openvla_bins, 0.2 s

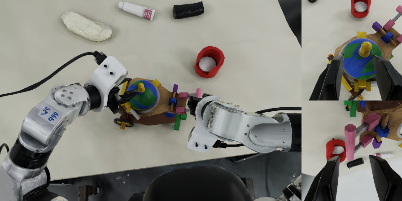R 118 6 525, -5 -15 99, -96 -26 -9, 36. L -48 -34 517, 62 -26 74, 64 72 -28, 36. Camera 686, 0 -37 -93

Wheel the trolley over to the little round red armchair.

128 128 128 128 128 128 111 123 130 123 128 128 128 118
